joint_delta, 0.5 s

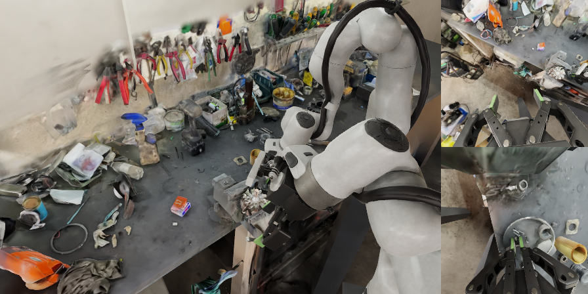R joints 3 11 9 -155 -82 176 42, 364 -148 25, 24 0 -97, 78 -60 19, 14. L joints 4 -63 7 -161 0 126 11, 346 356 397, 48 -2 -88, -2 -100 2, 88. Camera 324 808 997, 20 -74 -64, -96 -27 1

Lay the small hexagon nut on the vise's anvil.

R505506500506480494522486 L500500500500500500500501
